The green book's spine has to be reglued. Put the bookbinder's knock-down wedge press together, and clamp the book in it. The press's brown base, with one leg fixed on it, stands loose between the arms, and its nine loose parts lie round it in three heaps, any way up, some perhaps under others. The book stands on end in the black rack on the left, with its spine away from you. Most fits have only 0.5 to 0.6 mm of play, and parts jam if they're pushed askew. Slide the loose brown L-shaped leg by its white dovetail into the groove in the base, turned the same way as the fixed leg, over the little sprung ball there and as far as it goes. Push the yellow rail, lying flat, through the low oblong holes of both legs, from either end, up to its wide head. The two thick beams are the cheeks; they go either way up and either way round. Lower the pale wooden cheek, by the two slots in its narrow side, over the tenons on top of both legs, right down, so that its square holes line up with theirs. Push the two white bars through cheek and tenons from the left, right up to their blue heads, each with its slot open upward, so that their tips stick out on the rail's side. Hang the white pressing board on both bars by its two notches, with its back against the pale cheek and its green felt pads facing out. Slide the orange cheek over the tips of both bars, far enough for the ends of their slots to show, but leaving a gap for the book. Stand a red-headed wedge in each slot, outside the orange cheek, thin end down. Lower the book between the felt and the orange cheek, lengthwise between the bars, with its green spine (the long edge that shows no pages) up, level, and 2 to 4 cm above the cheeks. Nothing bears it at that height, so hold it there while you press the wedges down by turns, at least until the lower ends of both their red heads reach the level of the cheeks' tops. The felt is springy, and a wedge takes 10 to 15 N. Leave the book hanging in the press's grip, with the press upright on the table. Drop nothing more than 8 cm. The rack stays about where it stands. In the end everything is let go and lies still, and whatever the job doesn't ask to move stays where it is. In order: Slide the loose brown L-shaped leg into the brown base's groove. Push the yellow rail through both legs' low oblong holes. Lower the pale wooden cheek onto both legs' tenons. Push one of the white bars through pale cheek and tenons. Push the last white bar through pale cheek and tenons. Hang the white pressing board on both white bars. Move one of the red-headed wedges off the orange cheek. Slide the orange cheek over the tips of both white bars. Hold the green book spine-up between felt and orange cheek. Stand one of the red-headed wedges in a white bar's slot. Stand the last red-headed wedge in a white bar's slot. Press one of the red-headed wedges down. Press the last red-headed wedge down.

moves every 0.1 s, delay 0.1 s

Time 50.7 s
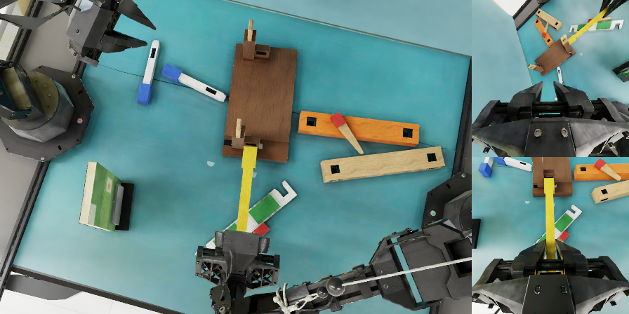C576 R504729265508573568599500488019 L466672344571570498451547426024

R500500502
R500500503
R501500505
R500500506
R500500506
R500500505
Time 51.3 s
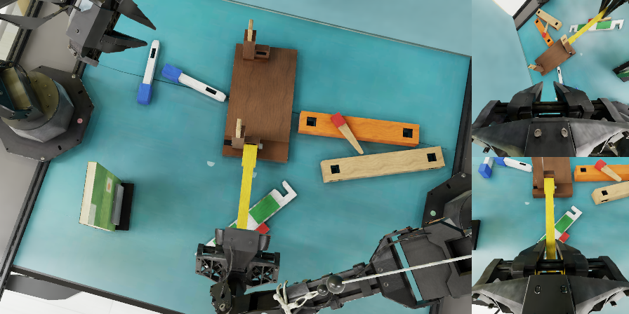C576 R504729266508573568599500488019 L466672344571570498451547426024

R500500506
R500500506
R501499509
R501500511
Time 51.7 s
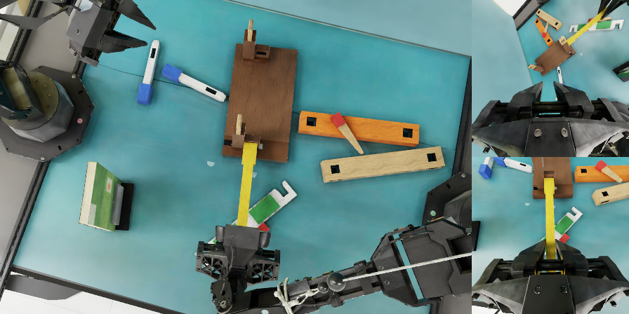C576 R504729267508573568599500488019 L466672344571570498451547426024

R501500512
R500500500500500500490
hold
hold
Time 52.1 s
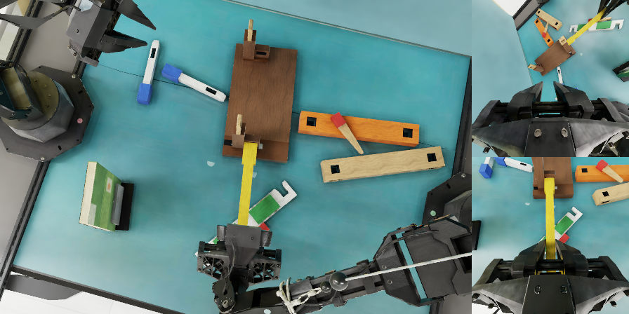C576 R504728267507574567599500489019 L466672344571570498451547426024

hold
R500501499
R499501497
R498501495500501499490
R497502492
R497504493
R498507494
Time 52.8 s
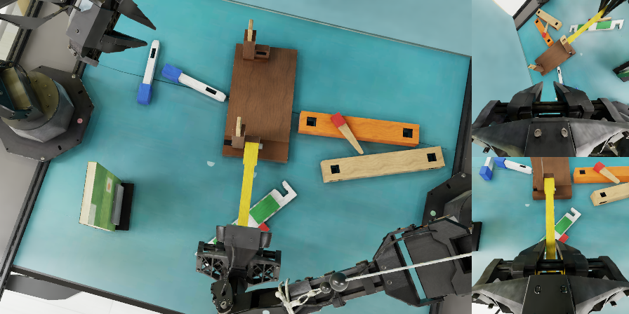C576 R504727267509573567599500488019 L466672344571570498451547426024

R498506495
R499507494
R499506494
R499506494
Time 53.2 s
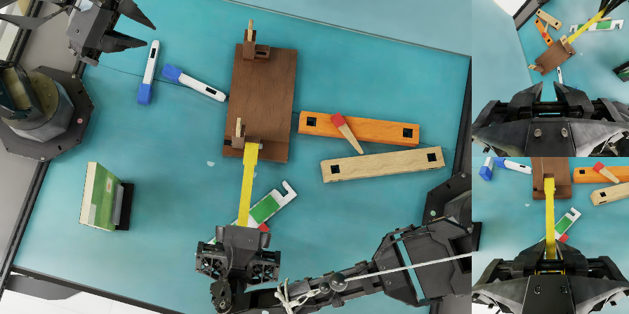C576 R504727267509573567599500487019 L466672344571570498451547426024

R498505495
R499503496
R500502497
hold
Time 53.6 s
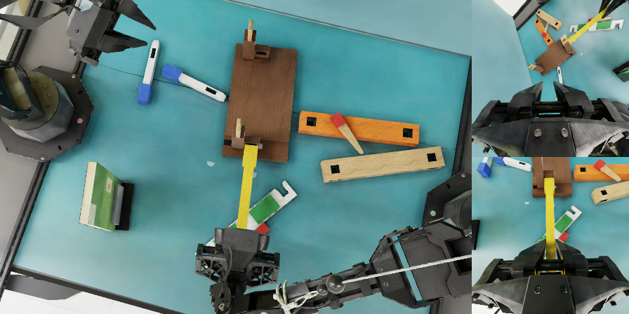C576 R504729266509573567599499488019 L466672344571570498451547426024

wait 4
R500500501
R500500502
R500500503
R500500504
R501500506
R502500508
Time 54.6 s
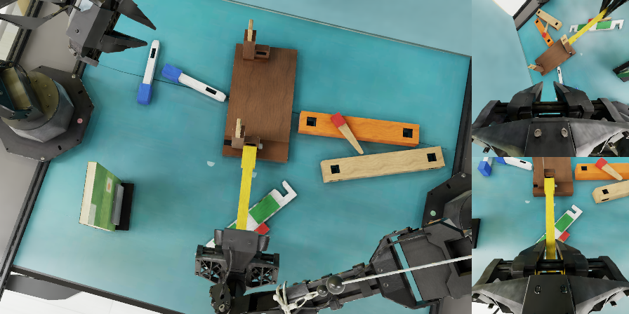C576 R503729265508574567599499489019 L466672344571570498451547426024

R502500510
R503499513
R503498516501502500490
R504498517
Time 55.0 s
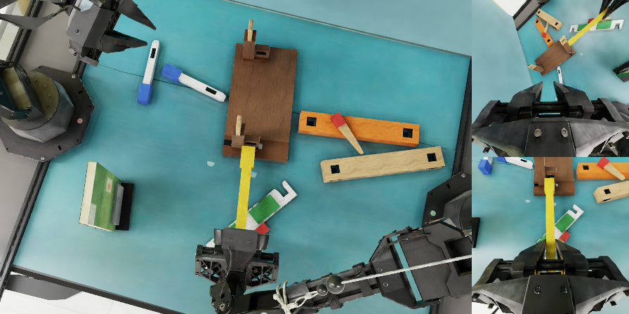C576 R503730265507574567599499490019 L466672344571570498451547426024

R503496516
R500500500500500500490
R500500500
hold
